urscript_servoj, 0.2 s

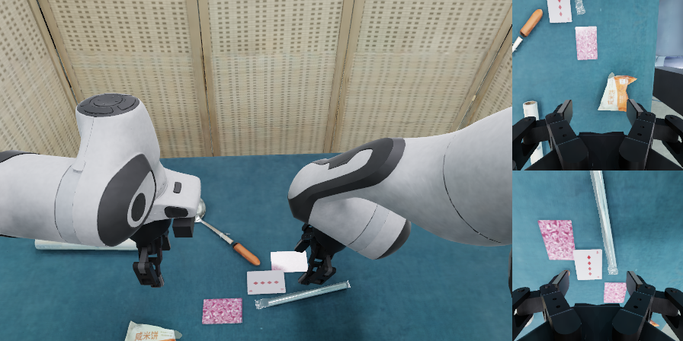R joints -16 10 30 -141 37 149 23, 457 -77 113, -3 40 -92, -100 -6 0, 68. L joints -4 -24 -6 -152 -4 127 36, 374 183 241, -3 -1 -100, -100 -4 3, 64. Camera 17 1 835, 70 3 -71, 3 -100 -1
servoj([-0.2773, 0.1731, 0.5298, -2.4672, 0.6542, 2.5934, 0.3983]) # right
rq_move(52) # right
servoj([-0.0632, -0.4194, -0.1090, -2.6580, -0.0723, 2.2104, 0.6319]) # left
rq_move(63) # left

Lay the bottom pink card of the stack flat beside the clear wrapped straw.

servoj([-0.3570, 0.1600, 0.5447, -2.4542, 0.8284, 2.4813, 0.2083]) # right
servoj([-0.0785, -0.3238, -0.1457, -2.6316, -0.0801, 2.2864, 0.5829]) # left
